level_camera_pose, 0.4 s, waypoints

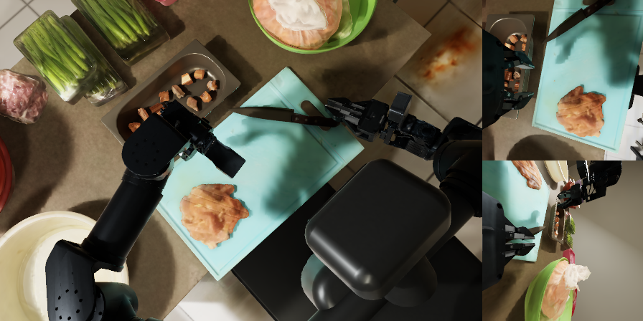R 217 880 268, -85 28 44, 47 6 88, 9. L -109 895 182, -4 100 3, -62 0 -78, 54. Camera 1012, 0 99 16, 100 0 0
R554720317415528544547506588009 L473724295496600503438500422054

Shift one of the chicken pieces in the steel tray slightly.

L480723287496600503441501419057
